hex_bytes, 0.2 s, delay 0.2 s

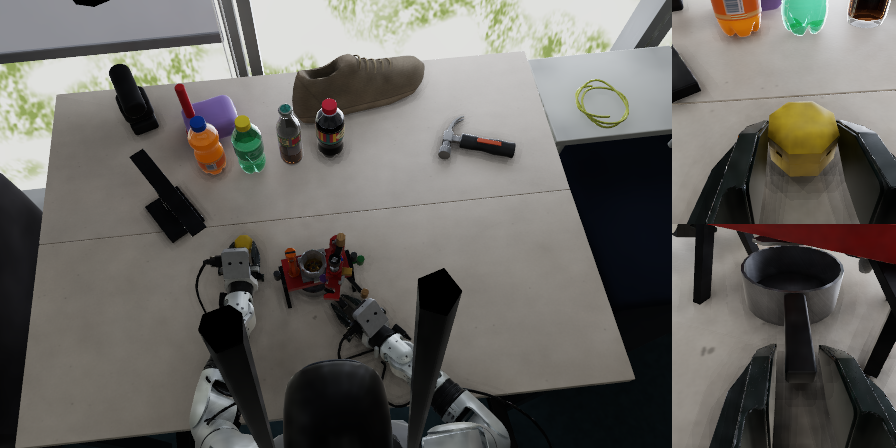R 0 1035 334, -67 27 69, 71 -1 70, 23. L -200 1016 450, -6 26 96, 100 2 6, 36. Camera 1047, -1 90 44, 100 1 0

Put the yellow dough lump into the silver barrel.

8177FF75A800800800AFC8CF83978D6EF81A84097D
